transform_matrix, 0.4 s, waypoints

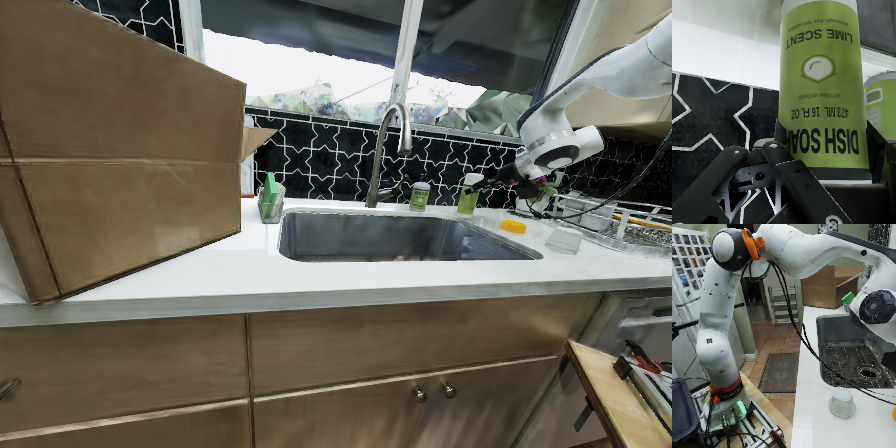R 589 464 359, 33 72 -61, -92 40 -2, 54. Camera -426 471 460, 81 49 -33, 54 -83 10
matrix: -0.229 -0.916 0.328 0.589 -0.562 0.400 0.724 0.464 -0.795 -0.019 -0.607 0.359; gripper: 0.054

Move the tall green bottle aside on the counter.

matrix: -0.235 -0.916 0.324 0.588 -0.540 0.400 0.740 0.467 -0.808 -0.001 -0.589 0.374; gripper: 0.014
